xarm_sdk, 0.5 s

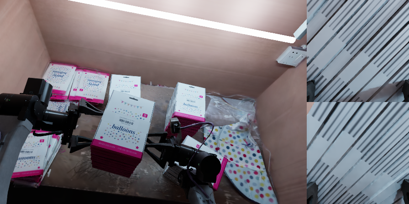R 234 -57 333, 15 98 10, 66 -3 -75, 88. L 251 94 349, 13 -94 -32, 67 -15 72, 89. Camera 9 -8 893, 55 -8 -83, 8 -98 15
right.set_servo_cartesian([234.3, -56.8, 333.5, -82.5, -40.6, -13.7])
right.set_gripper_position(839)
left.set_servo_cartesian([250.7, 94.3, 349.1, 114.1, 37.6, 23.3])
left.set_gripper_position(848)

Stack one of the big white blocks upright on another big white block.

right.set_servo_cartesian([249.5, -46.6, 437.5, -69.0, -48.7, -19.9])
right.set_gripper_position(850)
left.set_servo_cartesian([244.2, 65.5, 436.2, 104.7, 36.5, 21.2])
left.set_gripper_position(846)
